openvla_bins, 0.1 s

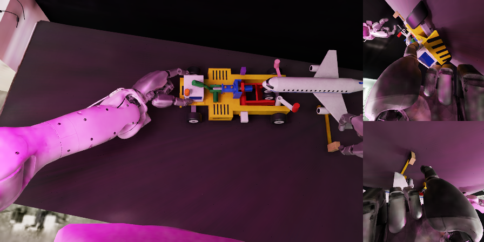R 432 47 726, 1 30 95, -19 94 -30, 42, tips -51 -71 200, -48 -122 200, -26 -78 97, -6 -81 91, 13 -87 80. L 17 -88 809, 82 19 54, -6 -91 41, 64, tips -57 63 195, -60 141 196, -28 80 95, -8 83 91, 11 89 80. Camera 802, 0 -30 -95

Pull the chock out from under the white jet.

131 131 133 128 128 128 119 128 128 128 128 128 128 128 128 128 128 128 128 128 128 128 128 128 128 128 128 128 57 128 128 128 128 128 128 128 128 128 128 128 128 128 128 128
